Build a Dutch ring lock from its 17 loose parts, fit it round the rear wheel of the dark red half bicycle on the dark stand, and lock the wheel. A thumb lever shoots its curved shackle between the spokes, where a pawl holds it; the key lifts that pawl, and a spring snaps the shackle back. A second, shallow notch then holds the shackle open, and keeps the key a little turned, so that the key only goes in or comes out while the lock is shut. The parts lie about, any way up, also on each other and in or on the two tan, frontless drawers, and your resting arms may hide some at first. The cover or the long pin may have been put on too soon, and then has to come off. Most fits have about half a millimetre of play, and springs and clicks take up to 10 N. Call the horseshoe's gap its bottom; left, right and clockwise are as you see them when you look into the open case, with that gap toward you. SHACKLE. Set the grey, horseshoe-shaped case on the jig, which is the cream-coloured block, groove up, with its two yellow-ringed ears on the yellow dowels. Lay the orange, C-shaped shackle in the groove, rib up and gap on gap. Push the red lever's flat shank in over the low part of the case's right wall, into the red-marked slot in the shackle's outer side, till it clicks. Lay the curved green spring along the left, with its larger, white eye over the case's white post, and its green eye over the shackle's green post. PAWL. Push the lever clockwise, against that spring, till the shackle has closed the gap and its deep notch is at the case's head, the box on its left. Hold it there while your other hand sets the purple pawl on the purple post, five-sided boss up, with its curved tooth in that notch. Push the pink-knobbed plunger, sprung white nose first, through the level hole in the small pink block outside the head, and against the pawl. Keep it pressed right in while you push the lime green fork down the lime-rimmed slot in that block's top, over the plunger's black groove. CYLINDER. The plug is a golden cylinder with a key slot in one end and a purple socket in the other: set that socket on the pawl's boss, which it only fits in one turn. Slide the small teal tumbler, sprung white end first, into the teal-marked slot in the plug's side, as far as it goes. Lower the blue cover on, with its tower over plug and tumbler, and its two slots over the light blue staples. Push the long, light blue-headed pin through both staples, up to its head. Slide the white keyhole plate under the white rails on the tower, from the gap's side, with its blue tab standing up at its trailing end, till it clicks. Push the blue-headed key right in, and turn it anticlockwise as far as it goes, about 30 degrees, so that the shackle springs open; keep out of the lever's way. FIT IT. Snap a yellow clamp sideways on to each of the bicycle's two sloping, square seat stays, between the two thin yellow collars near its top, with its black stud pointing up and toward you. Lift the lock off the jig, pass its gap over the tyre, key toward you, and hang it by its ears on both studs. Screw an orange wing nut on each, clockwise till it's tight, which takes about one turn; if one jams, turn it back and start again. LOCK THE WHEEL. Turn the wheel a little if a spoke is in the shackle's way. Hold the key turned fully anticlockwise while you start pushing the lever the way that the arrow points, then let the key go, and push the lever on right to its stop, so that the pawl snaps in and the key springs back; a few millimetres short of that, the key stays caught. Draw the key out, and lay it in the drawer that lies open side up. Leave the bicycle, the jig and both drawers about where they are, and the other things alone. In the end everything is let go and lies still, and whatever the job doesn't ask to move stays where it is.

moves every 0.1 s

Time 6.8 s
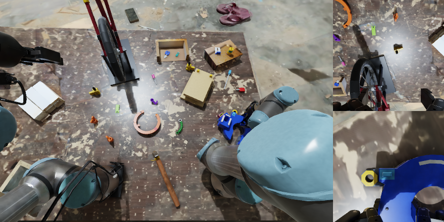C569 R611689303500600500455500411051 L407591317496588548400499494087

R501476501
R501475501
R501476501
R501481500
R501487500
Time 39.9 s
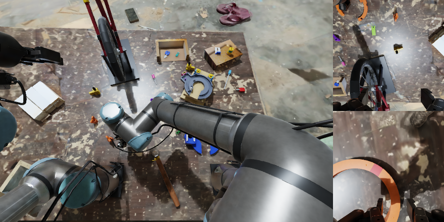C569 R452689273495599488485487402043 L407591317496588548400499494087

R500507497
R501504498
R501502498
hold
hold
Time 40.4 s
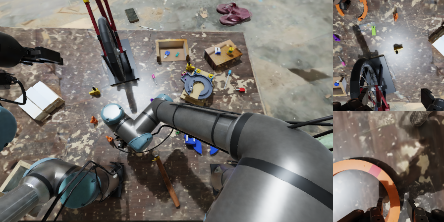C569 R452690273495599487485487402043 L407591317496588548400499494087

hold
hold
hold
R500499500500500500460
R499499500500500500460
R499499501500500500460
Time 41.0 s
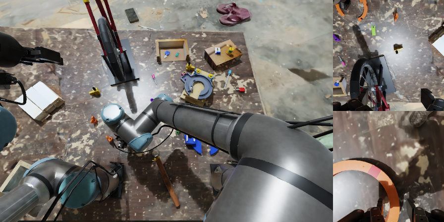C569 R452691272496599487485487402035 L407591317496588548400499494087

hold
R499499501500500500472
R499500501500500500483
R500500500500500500483
R500500500500500500483
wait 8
R500494500
R500487500
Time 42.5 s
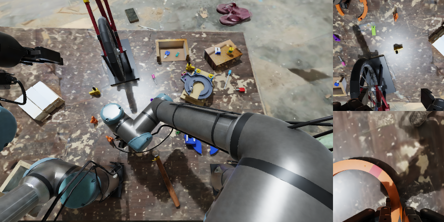C569 R452690272496599487485486402017 L407591317496588548400499494087

R501476501
R500466502
R503461507497501501490
R506460511494501502490
R512459520488503504490 L504500504501502501460
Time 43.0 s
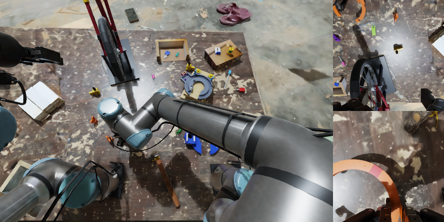C569 R453681273495599485484484403017 L407591317496588548400499494087

R518459527483504505490 L507500507502504502460
R525455537476506507490 L515500516505509504460
R531450546471507508490 L523500523506513506490
R537443555465509510490 L534500534510518509460
R542437561461510511490 L542500542512523512464
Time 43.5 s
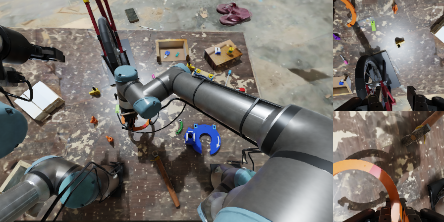C569 R461668285488591460480459411017 L412591323497585553400494504047

R545433566458511512490 L555500550516529515477
R547431569456512512490 L565500555518533518477
R548429571456512513490 L575500554521537520489
R548428572455513513490 L582499552523539522500
R549427572455513513490 L588499543525539523500
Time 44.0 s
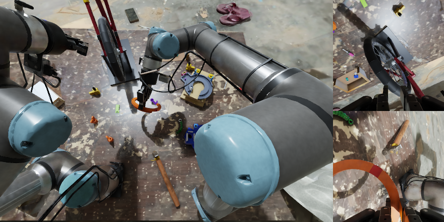C569 R474648305473563427477422442017 L432590339503573568410473534024

R549427573455513513490 L591499535527539524500
R549428573455512512490 L592499523528538523500
R549429573456512512490 L591499513529537523500
R546434568459511511490 L587499501530535523500
R543439563462511511490 L583499491531534523500
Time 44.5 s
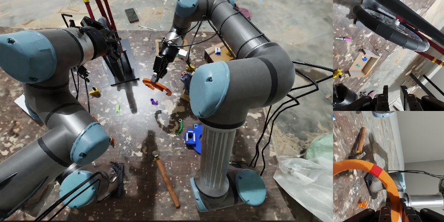C569 R488627326458520412483403486017 L459590347518553583439440552024

R536448554467509509490 L573499483530530521500
R531456547472508508490 L565499477528527519500
R524466536479506506490 L553503473526523516500
R518475528484505505490 L544507471524520514500
R512484518490503503490 L536517469522518513500
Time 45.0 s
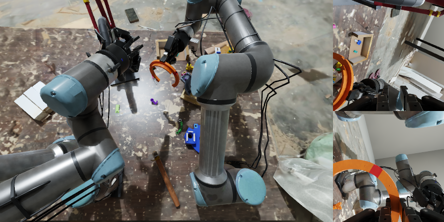C569 R497614340451492413490402514017 L478590341534533588467417544024

R507491511494502502490 L530525468522516512500
R504495506497501501490 L525538466521515512500
R502498503 L521547464521514511500
R502499502 L517550466520513510500
L513550468518511509500
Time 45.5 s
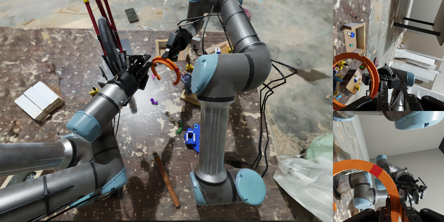C569 R498612342450489414491402518017 L486601331544519588483406529024

L509541474514509507500
L506533479511507505500
L503521486507505503500
L501513491504503502500
L500507495
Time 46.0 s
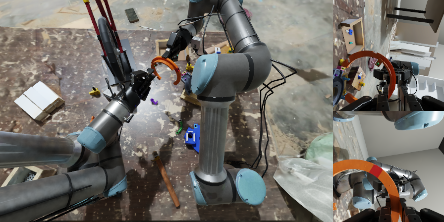C569 R498612342450488414491402518017 L488610325550512586490402519024

L500504498
L500502499
hold
hold
hold
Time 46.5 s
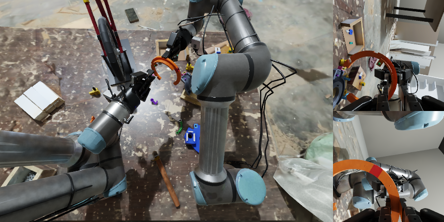C569 R498612342450489414491402518017 L488611325550512586491402519024

hold
L504500506
L507501511
L514502524
L520503534
L523504537
L523504538
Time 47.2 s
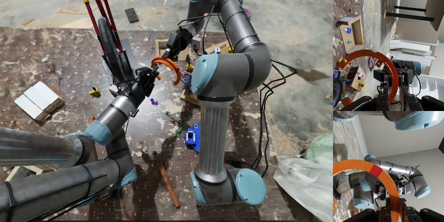C569 R498612342450489414491402518017 L492612331550512586491402519024

L519503533
L515503527
L512502522
L510501518
L507501513
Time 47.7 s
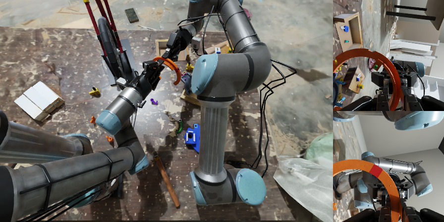C569 R498612342450489414491402518017 L497613339550512586491402519024

L504500508
L502499505
L501499503
L500499502
hold
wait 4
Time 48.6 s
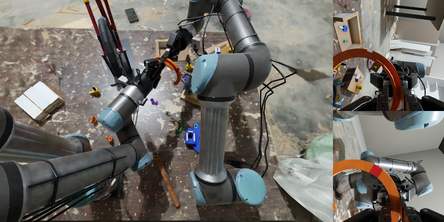C569 R498612342450489414491402518017 L497613341550512586491402519024

hold
L500500500500500499476
L500500500500500499476
L500500500500500500476
hold
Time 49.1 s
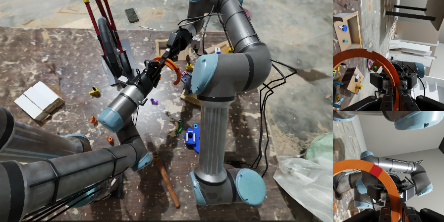C569 R498612342450488414491402518017 L497613341550512586490402519008

L500500500500500500490
L500500500500500500494
L500500500500500500494
L500500500500500500494
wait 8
R500500500500500500514
R500500500500500500514
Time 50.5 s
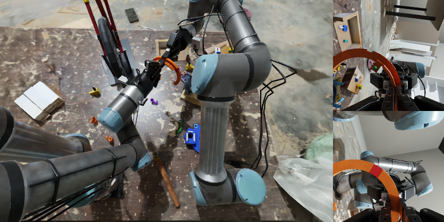C569 R498612342450489414491402518017 L498613341550512586490402519006

R500500500500500500514
R500500500500500500514
R500500499500500500506
R500500499
R500500499
hold
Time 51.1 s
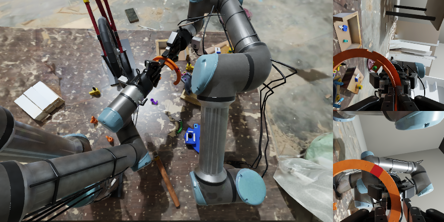C569 R498612342450489414491402518031 L497613341550512586490402519006

R500499500
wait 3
R502500504
R504501509
R509503516
R514505523
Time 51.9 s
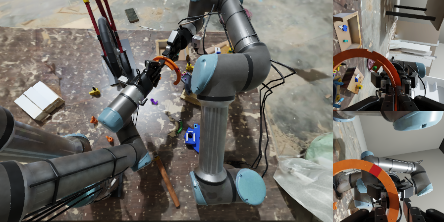C569 R499612343450489414491402518031 L497613341550512586490402519006

R517506528
R519506531
R517506528
R515505524
R511504516
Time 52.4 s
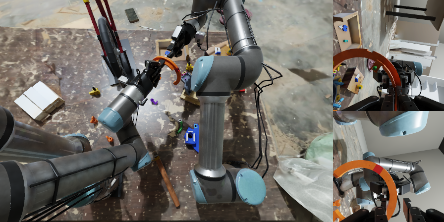C569 R504613352450489414491402518031 L498613341550512586490402519006

R507503510
R504503506
R503502503
R502502502
R501502501
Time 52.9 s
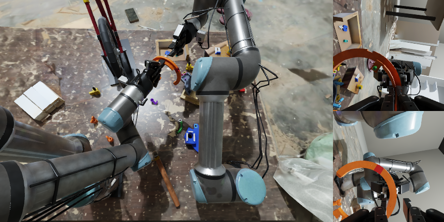C569 R505613353450489414491402518031 L498613341550512586490402519006

R501502501
hold
hold
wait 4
R505502496
R510504492500502500500
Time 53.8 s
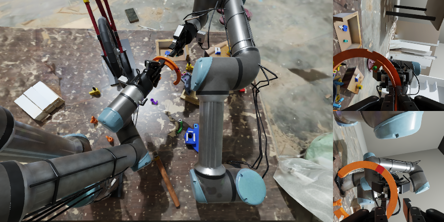C569 R505614353450488414491402518031 L498613341550512586490402519006

R521508483500504500500
R531511474500506500500
R546518462500509500500
R557523452500511500500
R568528443500513500500
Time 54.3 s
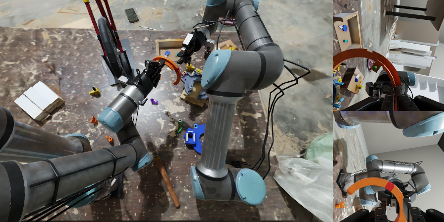C569 R516619346444488418492402519031 L498613341550512586490402519006

R574531437500514500500
R578533434500515500500 L504503501498501502494
R580534432500515500500 L507506503496501503494
R581535431501515500500 L516512506492502507494
R581535431501515500500 L523517509488503510494
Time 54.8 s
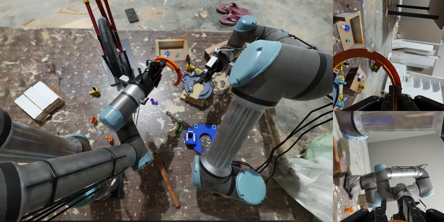C569 R540628328432488428496402520031 L499615342550516585493403522006

R579534433501515500500 L535525513482504515494
R577533435500515500500 L543532516477505518494
R568529442500513500500 L554540520471506523494
R560525449500512500500 L562546523467507527494
R546519460500509500500 L569551525463508530494
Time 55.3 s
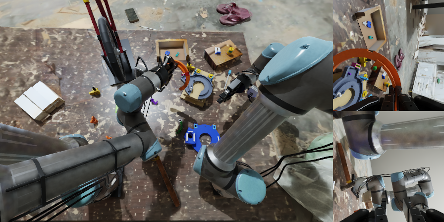C569 R563638310422488438499402521031 L514625347549546574514412545006

R535515469500507500500 L573555527460508533494
R522509480500504500500 L575557527459509534494
R513506488 L575558527458509535494
R507503494 L574557526458509534494
R503501497 L573556526459509534494
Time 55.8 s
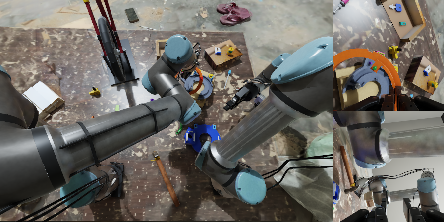C569 R570641304419488442500402521031 L537642356531586542545448573006

R501500498 L567551523462508531494
L561547521465507529494
L551542517471506524494
L542539514475505520494
L530536510482503514494
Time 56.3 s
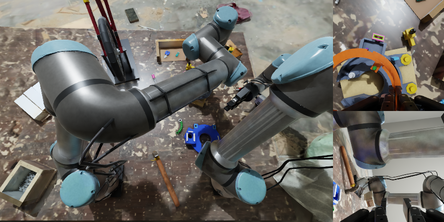C569 R570641304419488442500402521031 L555656363507600507559490580006

L520535507487502510494
L511532504492501506494
L506529502496501504494
L503521501
L501514501
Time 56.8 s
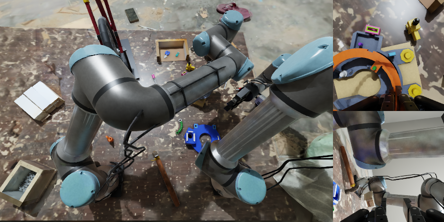C569 R570641303419488442500402521031 L559665364500600499561501580006

L501508500
L500505500
L500503500
hold
hold
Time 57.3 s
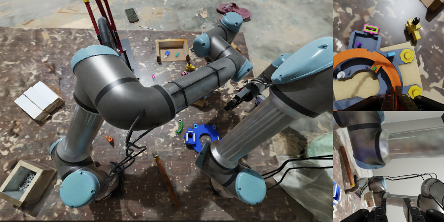C569 R570641303419488442500402521031 L559666365500600499561501579006

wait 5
L501501500
L501503500501501499494
L502505500
L502506500
L502506500
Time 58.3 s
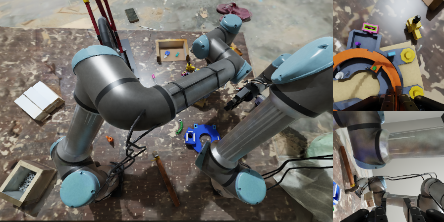C569 R570641304419488442500402521031 L559668364500600499561501579006

L501505500
L501505500
L501505500
L501505500
L500505500
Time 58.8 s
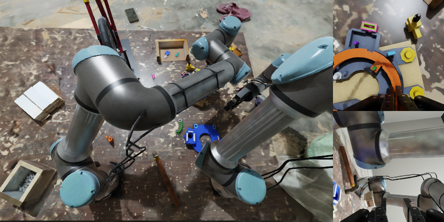C569 R570641304419488442500402521031 L559669364500600499562500579006

L500504500
L500504500
L500504500
L500504500
L500504500
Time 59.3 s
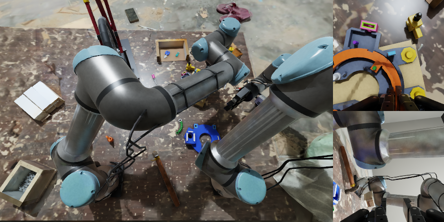C569 R570641304419488442500402521031 L559670364500600499562500579006

L500503500
L501503500
L501503500
L501504500
L500503501
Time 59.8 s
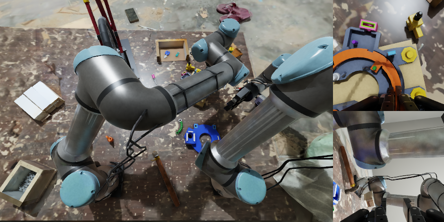C569 R570641304419488442500402521031 L559671364500600500562500579006

L500503501
L500502501
L500502500
L500502500
L500502500
L500502500
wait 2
L500501501
L499501501
L500501502
hold
L501501501
hold
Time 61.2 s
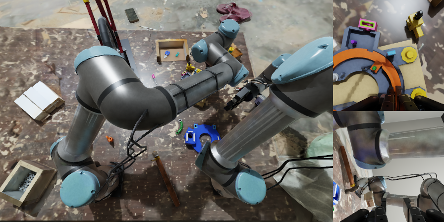C569 R570641304419488442500402521031 L560672364500600499562500579006

hold
L501498500
hold
L500498499
hold
L499499499
hold
hold
L499499500
L499499501
hold
hold
hold
L500499500
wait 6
L500501500
L500502500
L500503500
L500504500
L500505500
L500505500
L500505500
L500506500
L500506500
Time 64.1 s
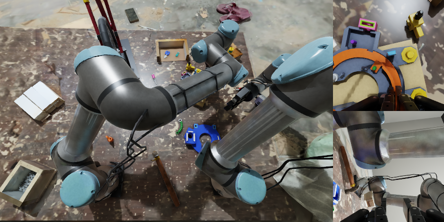C569 R570641304419488442500402521031 L559672364500600500562500579006

L500506500
L500505500
L500504500
L500503500
hold
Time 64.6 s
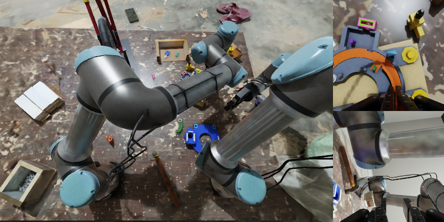C569 R570641304419488442500402521031 L559674364500600500562500579006

hold
hold
hold
L500500500501500500514
L500500500501500500512
L500500500501500500512
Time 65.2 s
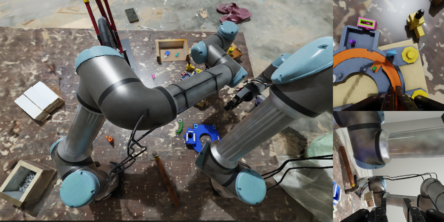C569 R570641304419488442500402521031 L559674364500600500562500579010

L500500500501500500512
hold
L501498499
L501498500
L500497500
L500497500
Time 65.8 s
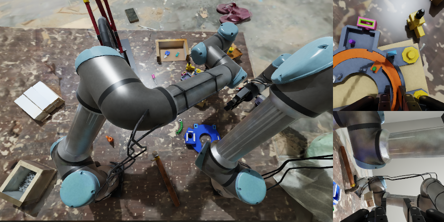C569 R570641304419488442500402521031 L559674364500600500562500579018

L500498500
hold
hold
hold
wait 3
R503502503503498498487 L500494500
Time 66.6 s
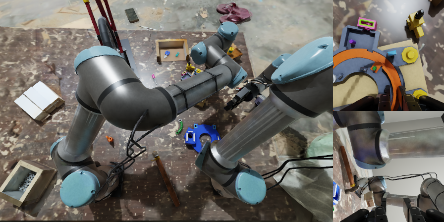C569 R570641304419488442500402521031 L559674364500600501562499579018

R505504506505497497487 L500487500
R511509512511493494487 L500475500
R516513518516489491490 L500463501499500500500
R524520527524484487500 L500462501
R530525534530479484500 L500464501
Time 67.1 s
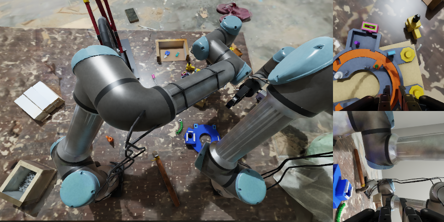C569 R574644307424501435492401508018 L559667364500600500562500579018

R536529541536475480500 L500473501
R540532547540472478500 L500482501
R543534551542471477500 L500489501
R545534553543470476500 L500494501
R546534555544469476500 L499496501
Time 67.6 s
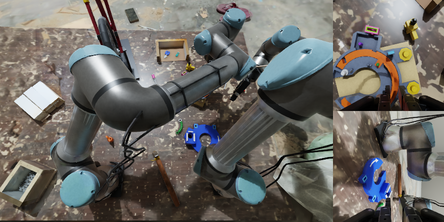C569 R585654320449544426475410463018 L560662364500600500562500579018

R546534556544469475500 L499498501
R546533557544469475500
R546533557544469475500
R546532557544469475500
R546532557544469475500
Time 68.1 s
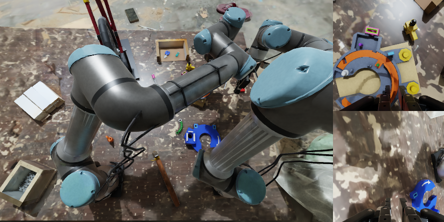C569 R599666337487584447476445420018 L559661364500600500562500579018

R544530555543470476500
R542528553541471476500
R537524546536475479500
R532520540532478482500
R524514530524483486500
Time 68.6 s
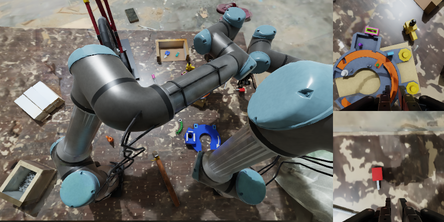C569 R611675353518597486494486401018 L559661364500600500562500579018

R518510522519487489500
R512506514512491493500
R507503508507495496500
R504501504504497498500
R502500502
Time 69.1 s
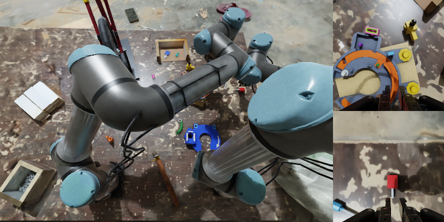C569 R614677357525597500502499400018 L559661364500600500562500579018

hold
hold
hold
hold
hold
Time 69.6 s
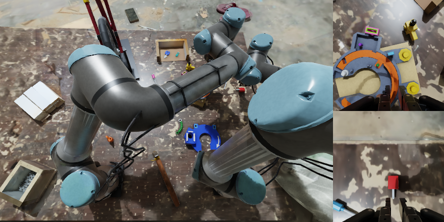C569 R614677357525597501503500400018 L559661364500600500562500579018

R501507500
R501513500
R502525500500501500500
R503536500
R505540500
R506541500
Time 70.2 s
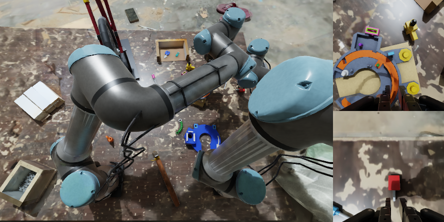C569 R615684358525597501503501400018 L559661364500600500562500579018

R506535499
R506529499
R505524499
R505520499
R503514499
